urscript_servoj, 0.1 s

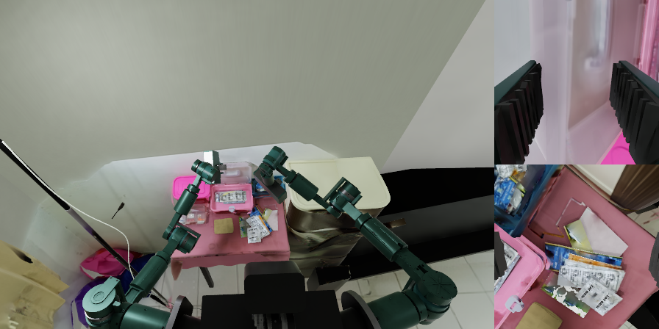R joints -12 99 49 -48 24 112 101, 510 -74 228, 27 -16 -95, -78 -62 -11, 80. L joints 19 97 -72 -51 -8 84 57, 694 170 194, 57 -22 -79, -82 -3 -58, 38. Camera -126 46 1221, 63 -1 -77, -4 -100 -2
servoj([-0.2168, 1.7364, 0.8542, -0.8354, 0.4119, 1.9594, 1.7648]) # right
rq_move(0) # right
servoj([0.3278, 1.6886, -1.2572, -0.8927, -0.1455, 1.4624, 0.9977]) # left
rq_move(134) # left

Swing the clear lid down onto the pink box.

servoj([0.3538, 1.6950, -1.2522, -0.9537, -0.1316, 1.5117, 0.9763]) # left
rq_move(139) # left
